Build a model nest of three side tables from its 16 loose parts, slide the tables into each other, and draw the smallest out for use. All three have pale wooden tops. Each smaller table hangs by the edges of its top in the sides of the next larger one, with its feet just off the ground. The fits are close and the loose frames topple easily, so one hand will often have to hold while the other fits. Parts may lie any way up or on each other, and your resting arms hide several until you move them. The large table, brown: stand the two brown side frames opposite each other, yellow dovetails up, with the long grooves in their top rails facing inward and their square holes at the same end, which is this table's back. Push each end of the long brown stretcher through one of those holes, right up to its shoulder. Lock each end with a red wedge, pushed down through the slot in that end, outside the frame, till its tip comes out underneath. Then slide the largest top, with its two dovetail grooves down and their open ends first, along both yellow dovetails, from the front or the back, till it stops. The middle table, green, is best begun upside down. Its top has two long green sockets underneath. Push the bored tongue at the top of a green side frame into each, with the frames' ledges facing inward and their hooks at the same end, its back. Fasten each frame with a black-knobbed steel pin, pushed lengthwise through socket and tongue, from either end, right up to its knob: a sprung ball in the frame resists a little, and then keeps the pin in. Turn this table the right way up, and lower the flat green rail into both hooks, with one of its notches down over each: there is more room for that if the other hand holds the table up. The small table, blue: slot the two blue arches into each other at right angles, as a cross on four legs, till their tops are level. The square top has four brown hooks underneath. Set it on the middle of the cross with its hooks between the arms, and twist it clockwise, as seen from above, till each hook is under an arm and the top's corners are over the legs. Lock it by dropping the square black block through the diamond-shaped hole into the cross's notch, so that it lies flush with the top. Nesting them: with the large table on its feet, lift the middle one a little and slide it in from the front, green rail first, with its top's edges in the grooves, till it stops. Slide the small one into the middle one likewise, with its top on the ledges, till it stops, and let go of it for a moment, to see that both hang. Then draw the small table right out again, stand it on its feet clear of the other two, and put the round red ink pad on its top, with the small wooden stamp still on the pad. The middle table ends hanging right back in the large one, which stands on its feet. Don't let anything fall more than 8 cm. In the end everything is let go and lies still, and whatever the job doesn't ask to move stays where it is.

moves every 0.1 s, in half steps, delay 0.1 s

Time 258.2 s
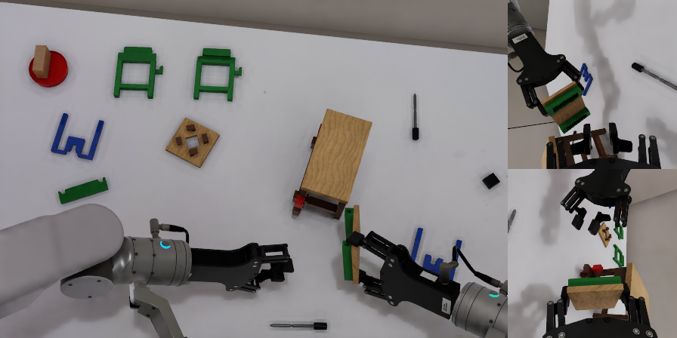C571 R528724296422538549492415552062e619654211 L508728293590543507461587468021e394654253

R433506467492518533490e489550508 L497496508474464483500
R453510478493512523490 L503500506480474487500
R479506493497508510490 L508498503489486491500
R491504495 L508500501496494497500
L508496501
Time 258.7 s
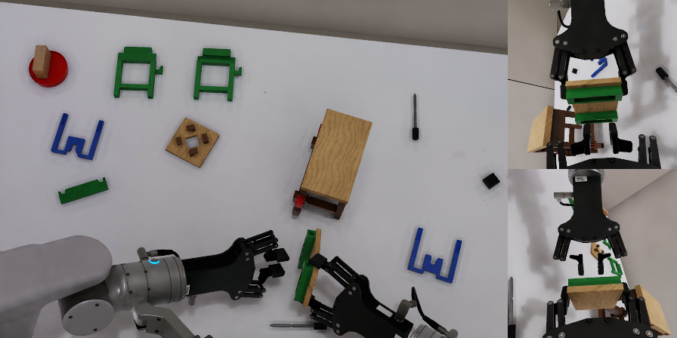C571 R515725290421523557517419556062e618663213 L508728296591536523482581445021e391657249

L504494501
L502494502
L502494502
L502494502
L502494502
L502494502
L502496502
hold
